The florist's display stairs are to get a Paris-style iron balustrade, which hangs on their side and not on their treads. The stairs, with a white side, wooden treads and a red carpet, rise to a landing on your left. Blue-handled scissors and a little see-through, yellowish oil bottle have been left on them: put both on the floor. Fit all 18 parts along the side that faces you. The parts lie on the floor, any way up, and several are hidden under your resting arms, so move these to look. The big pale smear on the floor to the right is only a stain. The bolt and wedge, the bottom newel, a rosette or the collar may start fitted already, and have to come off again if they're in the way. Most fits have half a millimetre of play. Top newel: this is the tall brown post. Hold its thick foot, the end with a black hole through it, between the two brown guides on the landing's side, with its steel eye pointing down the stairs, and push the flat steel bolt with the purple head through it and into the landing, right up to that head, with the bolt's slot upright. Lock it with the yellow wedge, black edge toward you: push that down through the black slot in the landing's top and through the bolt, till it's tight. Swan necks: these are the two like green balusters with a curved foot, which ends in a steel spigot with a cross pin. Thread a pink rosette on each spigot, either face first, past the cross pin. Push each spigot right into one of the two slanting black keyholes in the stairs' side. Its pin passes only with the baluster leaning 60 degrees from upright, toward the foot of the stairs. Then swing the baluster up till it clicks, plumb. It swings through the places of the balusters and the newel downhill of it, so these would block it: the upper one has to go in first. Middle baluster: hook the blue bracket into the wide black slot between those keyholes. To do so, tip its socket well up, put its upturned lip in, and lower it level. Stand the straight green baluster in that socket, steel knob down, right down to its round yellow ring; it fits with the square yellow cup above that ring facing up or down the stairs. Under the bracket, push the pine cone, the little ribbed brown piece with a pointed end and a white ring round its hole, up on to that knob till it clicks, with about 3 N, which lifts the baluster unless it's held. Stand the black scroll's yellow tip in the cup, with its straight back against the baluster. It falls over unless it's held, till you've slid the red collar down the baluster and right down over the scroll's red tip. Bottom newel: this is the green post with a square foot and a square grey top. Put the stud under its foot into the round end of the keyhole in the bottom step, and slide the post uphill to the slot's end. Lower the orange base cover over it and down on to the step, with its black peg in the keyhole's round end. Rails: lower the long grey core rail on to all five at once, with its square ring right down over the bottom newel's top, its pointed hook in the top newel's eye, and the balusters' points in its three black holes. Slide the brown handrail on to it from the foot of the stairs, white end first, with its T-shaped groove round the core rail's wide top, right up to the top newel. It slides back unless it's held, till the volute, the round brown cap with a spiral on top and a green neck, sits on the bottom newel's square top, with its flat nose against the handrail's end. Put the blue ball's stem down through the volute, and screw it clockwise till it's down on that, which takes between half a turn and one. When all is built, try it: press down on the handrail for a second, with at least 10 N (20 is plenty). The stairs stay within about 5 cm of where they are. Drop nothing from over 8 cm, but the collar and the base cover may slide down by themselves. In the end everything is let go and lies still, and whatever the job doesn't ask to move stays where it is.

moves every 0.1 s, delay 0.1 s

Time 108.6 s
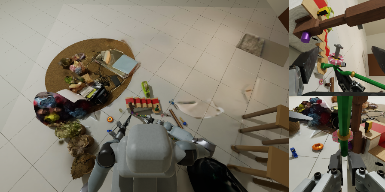C566 R488801327414524545547506588010e619742245 L466791324532529590549413510079e416729179

R501525510473514514491e480519484 L494543517514508529500
R501526511473515514491e479519483 L498544514513509529500
R501525512473515513491 L503542513514511528500
R502525511473514513491 L510539509514514526500
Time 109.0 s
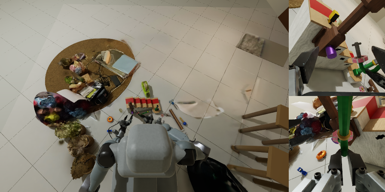C566 R489812332419526553558550564010e612749240 L466806331534521592580443483079e415740189

R501524512473515514491 L514538506514515526500e501523528
R501525511473515514491 L519536504514517525500e502522528
R501525511473515514491 L522535503514518524500
R502519510479511510491 L519530503512515520500
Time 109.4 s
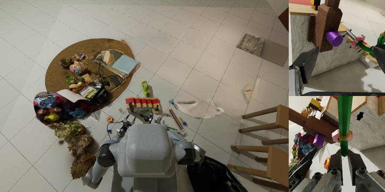C566 R490822337425532558554581524010e604755236 L473819333550517585587483453079e415748200

R501514507486508507491e483509491 L516526502510513517500
R501506505493505504491e489506492 L509514501505507509500
R500502501498502501491 L502505502
hold
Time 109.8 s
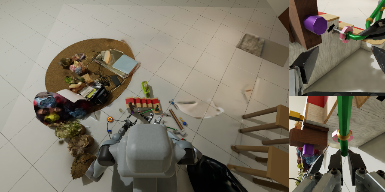C566 R491826338428535559550586510010e600757233 L477825334556517581582500443079e415752207

R499498501
R499498501
R499498501
R499499501
R499499501
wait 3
R499499503
R498499505
R498500505
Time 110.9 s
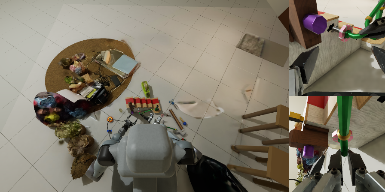C566 R490825340428535560550586510010e599757234 L477826334556517581582500443079e415752207

R499501504
R500501503
R501501501
R501502500
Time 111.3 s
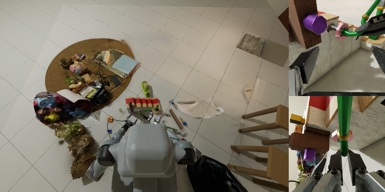C566 R489824341428535560550586510010e599758235 L477826334556517581582500443079e415752207

R501502500
R501502500
R501502500
hold
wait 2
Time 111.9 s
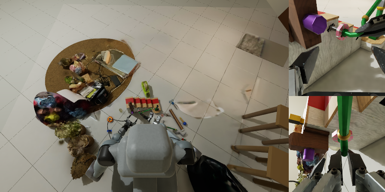C566 R490825341428535560550586510010e599758235 L477826334556517581582500443079e415752207

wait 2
R500500501
hold
R500500502
R500500503
R499500504
R499500504
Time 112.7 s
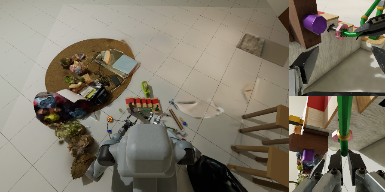C566 R490825342428535560550586510010e599758235 L477826334556517581582500443079e415752207

R499499505
R499499505
R499499505
R499499503
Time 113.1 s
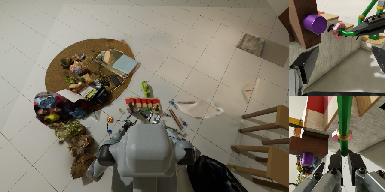C566 R489825343428535559550586510010e598758236 L477826334556517581582500443079e415752207

hold
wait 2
R499499506
R498499511
R498499513
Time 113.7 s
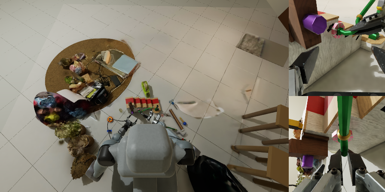C566 R489825346428535559550586510010e597759238 L477826334556517581582500443079e415752207

R498499513
R498499511
R499499509
R499499505
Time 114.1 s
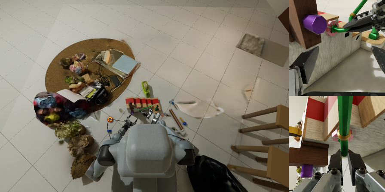C566 R488825350428535559550586510010e596760240 L477826334556517581582500443079e415752207

R500499502
R500499502
R500499502
R500499502
R500499502
R500499502
R500499502
R500499502
R500499502
R500499502
R500499502
R500499502
R500499502502500493491
R499499501504500486491
R499498501504500483491
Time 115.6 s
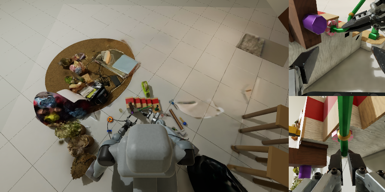C566 R488825350431541560558581512010e596760241 L477825334556517581582500443079e415752207

R500497501504500483491
R500497501504500483491
R499498501504500483491
R499498501504500483491
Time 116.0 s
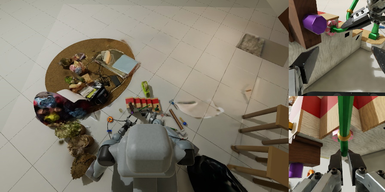C566 R487825349443554562576563515010e595760242 L477825334556517581582500443079e415752207

R499498501504500483491
R499498501504500483491e486506503
R499498501504500483491e484507503
R500499501504501484491
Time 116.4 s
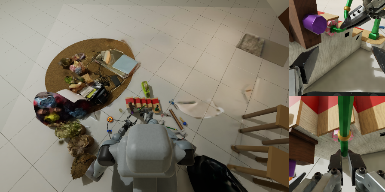C566 R487825349458563565590541518010e591762245 L477825334556517581582500443079e415752207

R500499501504500484491
R500499501504500483491
R500499502504500483491
R499499502504500485491
